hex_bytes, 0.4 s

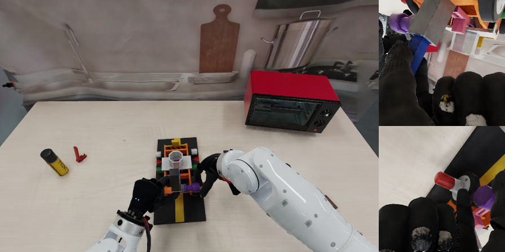R 31 609 296, -47 75 -47, 9 -48 -87, 34, tips -11 -131 195, -3 -180 191, -4 -127 90, 6 -125 86, 10 -127 69. L -42 562 277, 85 46 27, -8 -38 92, 9, tips -14 149 186, -14 160 176, -11 134 94, -1 132 79, 10 126 67. Camera 699, -1 73 68, 100 2 0

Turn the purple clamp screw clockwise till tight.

7FF7F980280080080094C7F4805803800800800800800800800800800800800800800800800800800800FFF800800800800800800800800800800800800800800800
